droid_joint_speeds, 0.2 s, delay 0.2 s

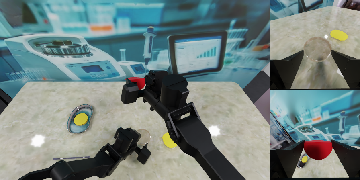R joints 25 73 69 -2 -6 16, 381 -22 370, 85 51 -11, 47 -84 -28, 75. L joints -41 93 32 26 -1 0, 306 -36 43, 63 -52 -57, -64 -77 -1, 75. Camera 13 -18 701, 69 1 -72, 1 -100 0

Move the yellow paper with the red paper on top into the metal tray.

[0.00, 0.00, 0.00, 0.00, 0.00, 0.00, 0.16, 0.01, 0.06, -0.02, 0.08, 0.01, 0.00, 0.21]
